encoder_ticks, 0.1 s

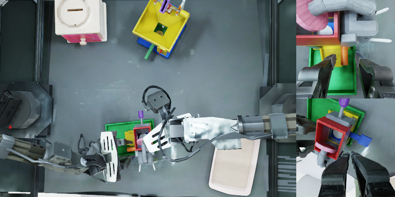R joints 5 8 9 8 54 66, -77 -17 153, -15 31 -94, 42 -84 -34, 0. L joints -27 6 36 36 28 117, -133 78 71, 5 -49 -87, -99 -11 0, 37. Camera 6 -4 876, 5 3 -100, 1 -100 -3
2105,2136,2150,2144,2660,2796,0,1739,2112,2453,2455,2371,3383,37

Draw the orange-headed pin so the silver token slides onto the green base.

2105,2136,2150,2144,2660,2796,0,1744,2112,2449,2456,2371,3381,36
